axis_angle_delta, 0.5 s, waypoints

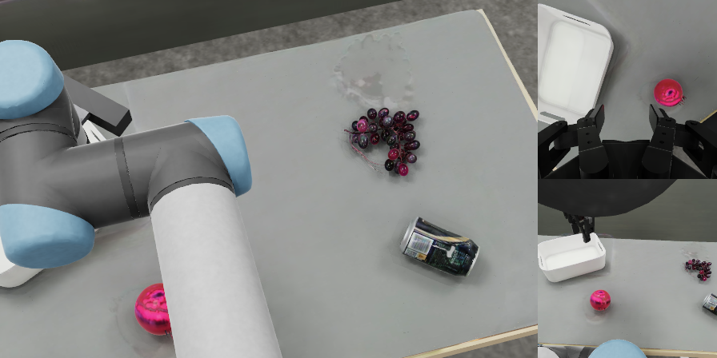R 386 42 273, 8 0 -100, -85 -51 -7, 51. Camera -56 24 1050, 40 -23 -89, -50 -87 0

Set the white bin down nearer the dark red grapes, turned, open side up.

position: 6.2 4.6 -9.9; rotation: 0.14 -0.08 -0.99 19.8; gripper: 5.1
